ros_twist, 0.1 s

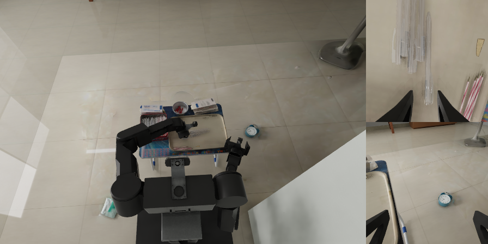R 388 -371 86, 88 -38 -30, -40 -92 0, 99. L 467 -44 49, 7 -29 -95, -98 -22 0, 28. Camera -197 -27 1294, 52 0 -85, -4 -100 -2

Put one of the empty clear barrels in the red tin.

right_twist: {linear: {x: 0.000, y: 0.000, z: 0.000}, angular: {x: 0.00, y: 0.00, z: 0.00}}
right_gripper: {position: 0.099}
left_twist: {linear: {x: 0.002, y: 0.003, z: 0.004}, angular: {x: 0.00, y: 0.00, z: 0.00}}
left_gripper: {position: 0.029}
